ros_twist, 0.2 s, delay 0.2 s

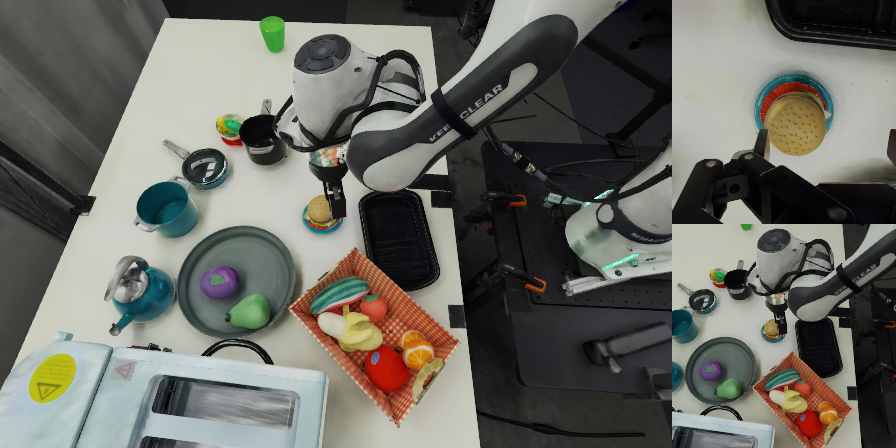R 578 -35 129, -2 -3 -100, -27 96 -2, 87. Camera 551 340 746, 2 -45 -89, -100 -5 0

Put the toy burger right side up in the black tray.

twist: {linear: {x: 0.022, y: -0.003, z: -0.023}, angular: {x: 0.00, y: 0.00, z: 0.00}}
gripper: {position: 0.087}
